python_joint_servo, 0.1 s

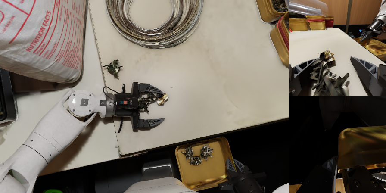R joints 17 52 -107 -101 -151 24 16, 24 -249 -33, 65 12 -75, -5 99 11, 3. L joints 74 -59 -30 -72 -15 -20 -50, 238 -53 12, -15 -92 -37, -99 16 0, 88. Camera 165 -43 852, 14 4 -99, -17 -98 -7
right.servo_j([0.301, 0.911, -1.871, -1.760, -2.633, 0.412, 0.273])
right.gripper.move(0.003)
left.servo_j([1.289, -1.030, -0.521, -1.253, -0.266, -0.349, -0.879])
left.gripper.move(0.088)

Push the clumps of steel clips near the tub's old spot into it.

right.gripper.move(0.000)
left.servo_j([1.231, -1.088, -0.487, -1.189, -0.250, -0.375, -0.968])
left.gripper.move(0.089)
